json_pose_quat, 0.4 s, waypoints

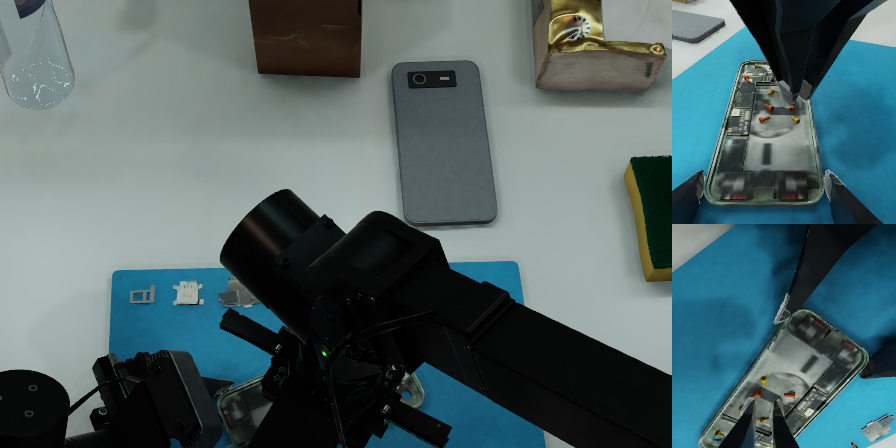R 282 -10 44, 3 10 -99, 49 87 10, 11. L 275 52 13, 38 -83 -41, -91 -41 0, 73. Camera 3 0 860, 47 -2 -88, -1 -100 2
{"right": {"position": [0.282, -0.010, 0.044], "rotation": [0.000, 0.253, 0.966, 0.052], "gripper": 0.011}, "left": {"position": [0.275, 0.052, 0.013], "rotation": [0.293, 0.706, -0.455, 0.457], "gripper": 0.073}}

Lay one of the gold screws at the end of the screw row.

{"right": {"position": [0.278, -0.008, 0.016], "rotation": [-0.002, 0.255, 0.965, 0.054], "gripper": 0.010}, "left": {"rotation": [0.294, 0.705, -0.455, 0.458], "gripper": 0.061}}
